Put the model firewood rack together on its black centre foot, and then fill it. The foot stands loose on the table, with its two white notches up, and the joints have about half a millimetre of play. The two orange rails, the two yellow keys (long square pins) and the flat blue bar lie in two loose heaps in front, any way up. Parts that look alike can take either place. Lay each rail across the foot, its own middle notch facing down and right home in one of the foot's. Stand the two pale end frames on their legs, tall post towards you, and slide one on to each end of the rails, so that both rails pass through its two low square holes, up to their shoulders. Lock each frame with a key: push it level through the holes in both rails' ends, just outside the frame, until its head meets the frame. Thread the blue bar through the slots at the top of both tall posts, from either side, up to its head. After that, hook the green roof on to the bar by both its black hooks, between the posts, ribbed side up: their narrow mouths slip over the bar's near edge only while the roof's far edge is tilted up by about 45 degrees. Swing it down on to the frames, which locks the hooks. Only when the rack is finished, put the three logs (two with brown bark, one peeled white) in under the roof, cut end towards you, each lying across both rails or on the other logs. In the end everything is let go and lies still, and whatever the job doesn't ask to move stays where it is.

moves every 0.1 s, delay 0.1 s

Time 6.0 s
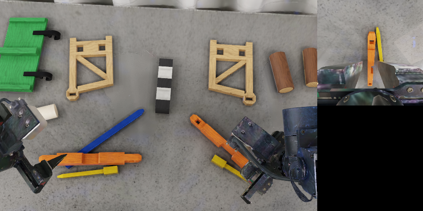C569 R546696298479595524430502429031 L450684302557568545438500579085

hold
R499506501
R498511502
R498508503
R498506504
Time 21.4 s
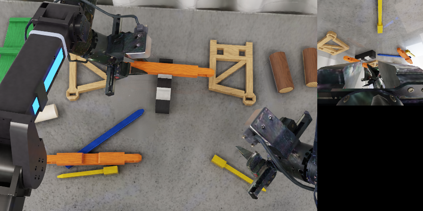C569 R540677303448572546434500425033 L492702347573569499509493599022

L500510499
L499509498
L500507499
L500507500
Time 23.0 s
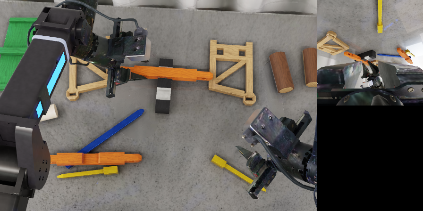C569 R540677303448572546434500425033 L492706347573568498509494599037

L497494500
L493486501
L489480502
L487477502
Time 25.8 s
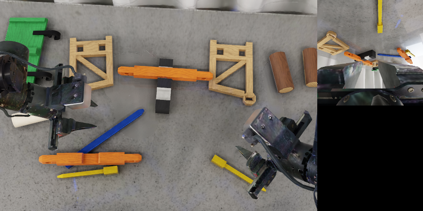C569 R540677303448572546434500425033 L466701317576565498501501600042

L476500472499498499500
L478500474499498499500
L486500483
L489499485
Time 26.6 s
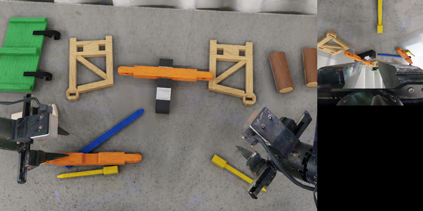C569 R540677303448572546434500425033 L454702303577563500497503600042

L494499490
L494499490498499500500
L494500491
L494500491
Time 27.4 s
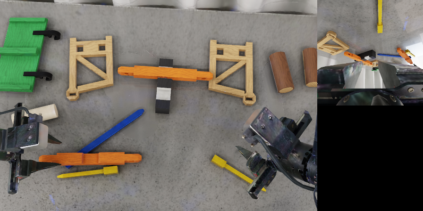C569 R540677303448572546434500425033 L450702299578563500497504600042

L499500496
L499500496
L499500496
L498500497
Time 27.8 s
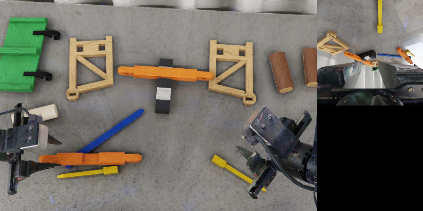C569 R540677303448572546434500425033 L450702298578563500497504600042

L499500498
hold
hold
hold
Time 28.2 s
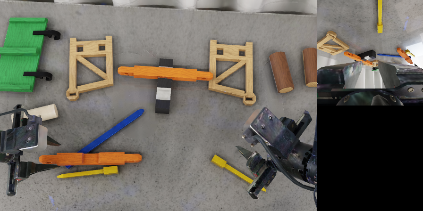C569 R540677303448572546434500425033 L450702298577563500497505600042

hold
L503506500
L506510501
L508512501
L506509501500500499500
L504507501
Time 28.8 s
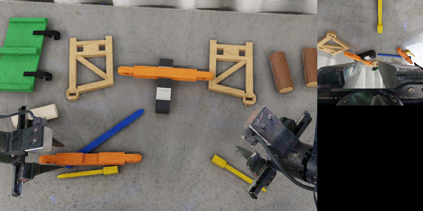C569 R540677303448572546434500425033 L452705298577564499497505600042

L505507501
L506507501
L506507501
L506507501
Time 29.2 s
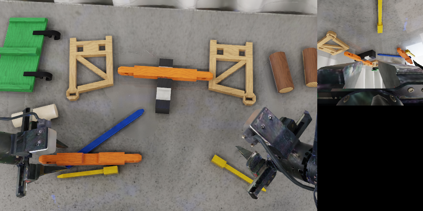C569 R540677303448572546434500425033 L453707298577564499497505600042

L505505501
L504503501
L503501501
L503500500
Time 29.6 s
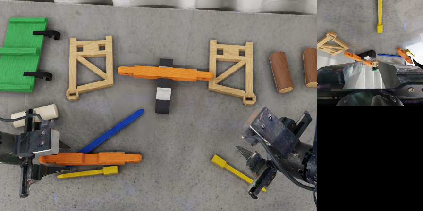C569 R540677303448572546434500425033 L453709298577564499497505600042

L503500500
L502500501
hold
hold
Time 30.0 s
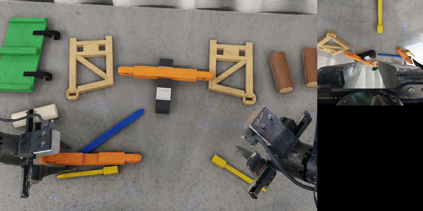C569 R540677303448572546434500425033 L454709298578563500497505600042

hold
hold
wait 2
R500500500500500500509 L500500500500500500460
R500500500500500500509 L500500500500500500460
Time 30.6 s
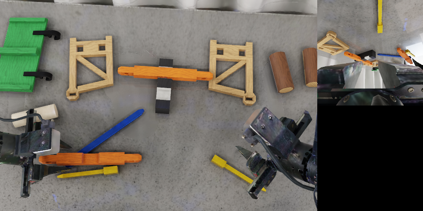C569 R540677303448572546434500425034 L454709298578563500497505600035

R500500500500500500505 L500500500500500500473
L500500500500500500480
L500500500500500500479
L500500500500500500480
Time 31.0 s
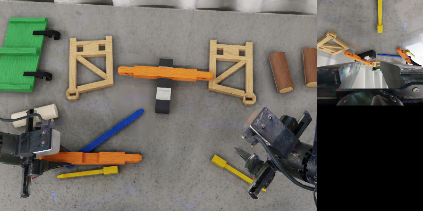C569 R540677303448572546434500425041 L454709298578563500497505600022

R494500502505496500500 L502490500500500499490
R487500503510493500500 L504480500500499498490
R482500504514491500500 L511469501499498494490
R481499505515490500500 L518464502498498490490
R486498505512492500500 L516473501498498491490
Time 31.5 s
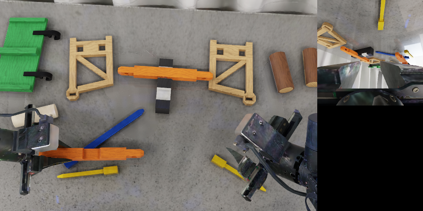C569 R535677304444567550440509421041 L457702299580560501496505600022

R488498505511493500500 L517473502498498490490
R486499504512492500500 L520471503497497489490
R486500503512492500500 L522469503497497488490
R486499503512492500500 L522468504497497487490
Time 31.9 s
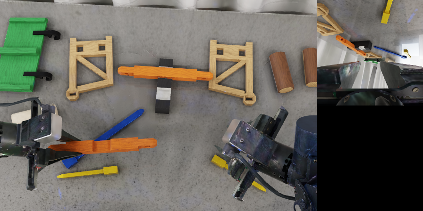C569 R529677305439559553447520417041 L464692300587549501494508600022

R485499504513492500500 L523467504497497487490
R485499503512492500500 L522469504497497488490
R484498504514491500500 L513481503481490491490
R481498504516490500500 L504492501463484494490
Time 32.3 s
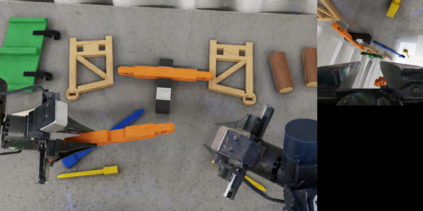C569 R524677306434551555456532416041 L473681301593536503491516598022

R479499504517489500500 L500497500452481496490
R478498505518489500500 L499498500449480496490
R478498505518489500500 L499498501448480496490
R478498505518489500500 L499498502448479496490
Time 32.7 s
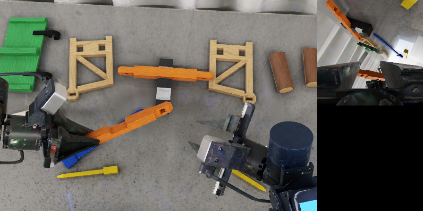C569 R516677307426540554467548419041 L474680298594534504473566570022

R479498504518489500500 L499498502449479497490
R479499504518489500500 L499498502449479497490
R479499503518489500500 L499498502450480497490
R480499503517489500500 L499499501450480497490
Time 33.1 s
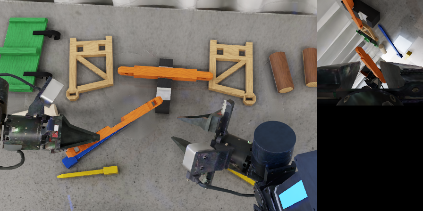C569 R507677308418528551477565428041 L475677296594534506465594507022

R488500501511493500500 L499499501449480497490
R496500500505497500500 L499499502449479497490
L504495502466487496490
R500502499 L509492503484494496490
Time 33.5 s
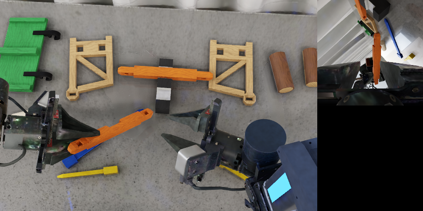C569 R503676309414521547482574435041 L476674297593535507474579444022

R501503499 L511490503496499496490
R501503499 L507492503
L505493503501499498490
L506494503501499497490
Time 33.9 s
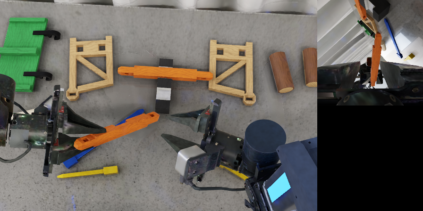C569 R503677308414521547483574435041 L479672297595532506479574436022

L507494503502499496490
L507494503501499496490
L506493504501499497490
L507493503502499497490
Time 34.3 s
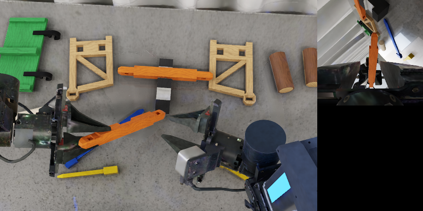C569 R503677308414521547483574435041 L482670298596528507484574434022

L504495502502500498490
L502496502
L500497502
L500499502
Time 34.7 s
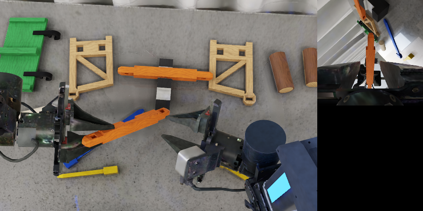C569 R503677308414521547483574435041 L483669298596526507485574434022

L500499502
L500498502
L500499502
hold
hold
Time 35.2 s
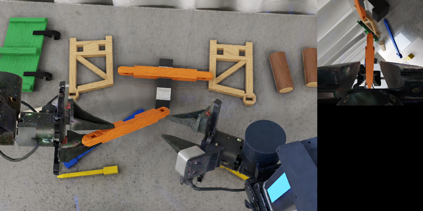C569 R503677308414521547483574435041 L483669298596525507485574435022

hold
hold
R494501503
R488501506
R490501505
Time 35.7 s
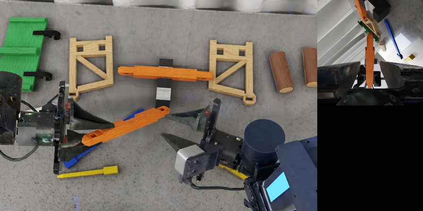C569 R503677309415521548483575436041 L483669299596525508485575435022

R491503503
R492504504
R491503504
R494502502
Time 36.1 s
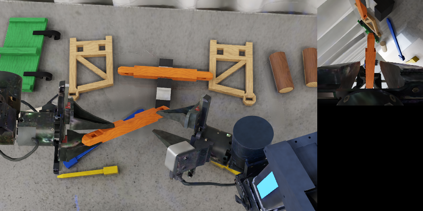C569 R499677311414521547483575436041 L483669299596525508485575435022

R494502502
R494502502
R493503503
R493503503
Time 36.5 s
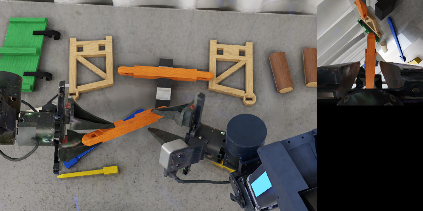C569 R496678312414521547483575436041 L483669299596525507485575435022

R495503502
R497501500
hold
hold
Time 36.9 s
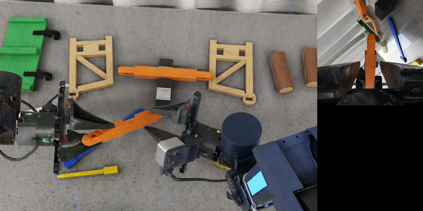C569 R495678313414521547483575436041 L483669299596525507485575435022

hold
R499501500498500501460
R500501500499500501460
R500500500499500500473
R500500500500500500478
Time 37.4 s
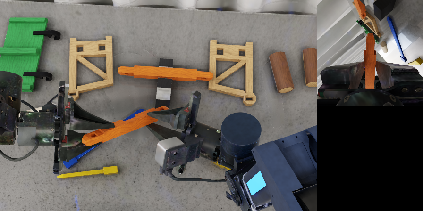C569 R495679313414521547482574435022 L483668299596525508485575436022

R500500500500500500478
R500500500500500500478
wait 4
L500500500500499500520
L500500500500500500520
L500500500499500500516
hold
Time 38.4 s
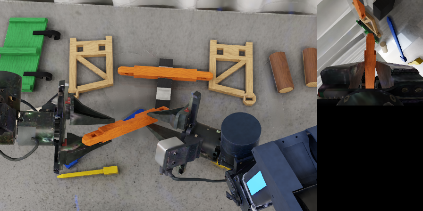C569 R495679313414521547482574435022 L483668299597525508486575436039

L499502499
L499502499
L499502499
L491500499
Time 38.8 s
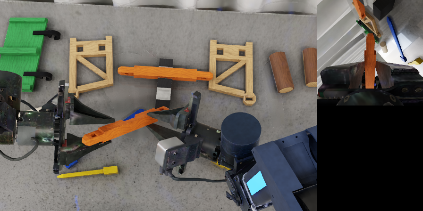C569 R495679313414521547482574435022 L483668299597525508486575435040

L485498499
L484497499
L487497498
L489498498
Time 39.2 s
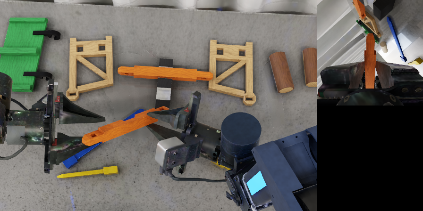C569 R495679313414521547482574435022 L479667299597525508486575435040

L490499498
L491499498
L492499498
L491499498
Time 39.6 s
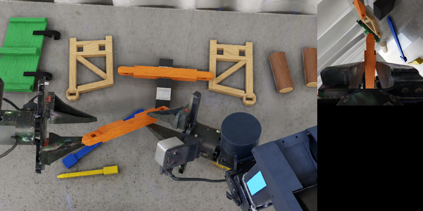C569 R495679313414521547482574435022 L476666299597525508486575436040

L491499498
L494500499
L498501499
hold
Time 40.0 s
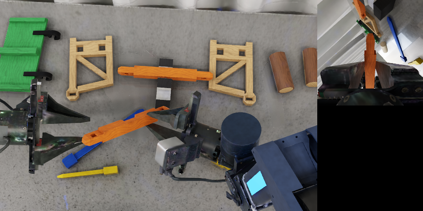C569 R495679313414521547482574435022 L473666298597525508486575436040

hold
L498502499505502504500
L496504499510504507500
L494504499515506509500
L493504500518507510500
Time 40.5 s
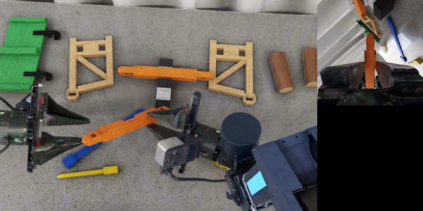C569 R495679313414521547482574435022 L473667298596529507480579442040

L492503500519508510500
L492503501519508510500
L491504500519508511500
L491504500519507511500
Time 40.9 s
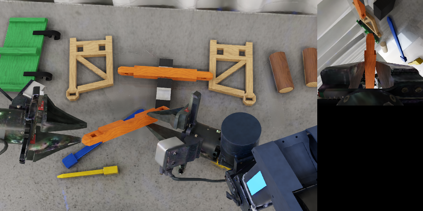C569 R495679313414521547482574435022 L470670297592539505466586463040

L492504500519507511500
L492505501518507510500
L492505501518508510500
L492505501519508511500
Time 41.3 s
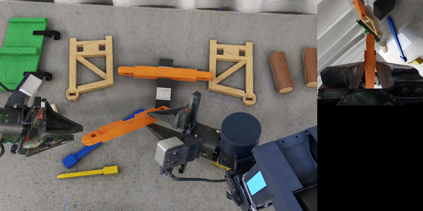C569 R495679313414521547482574435022 L467673297587549507453587486040

R503503503495501496490 L492504501519508511500
R506505507491503492490 L492504502519508511500
R510507511487505488490 L492505501519508511500
R512510512485505486490 L492505501519508511500
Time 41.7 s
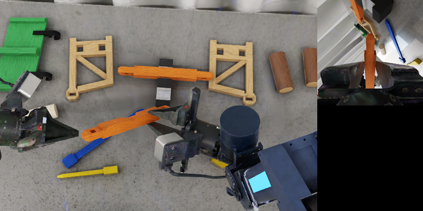C569 R496679314417529547485570430022 L463676297581558510442581510040

R513513511483505485490 L493504502519508510500
R514513510482505485490 L493503503520508510500
R514513508482505485490 L493503503520508511500
R514512508483505486490 L492503503520508511500
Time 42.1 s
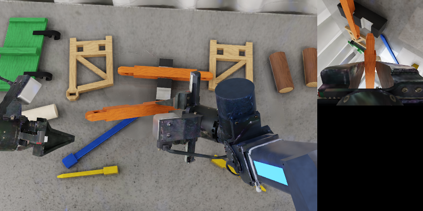C569 R499682320427552544492558419022 L460679297575564516435568533040

R514512507483505486490 L492503503519508511500
R514511508483505486490 L492503504519508511500
R514512507482505485490 L492503504520507511500
R514513505481505485490 L492503504520507510500
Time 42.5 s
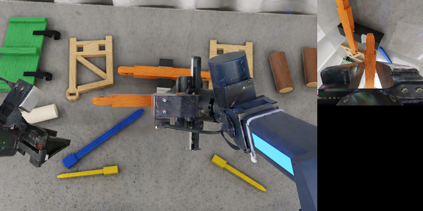C569 R503686326441572537495543410022 L457681298568569524431550553040

R514512504481505485490 L492502505520508510500
R515512504482505486490 L492502505520508511500
R511509499488503491490 L494500504513505507500
R510508498488503492490 L494499505512504506500
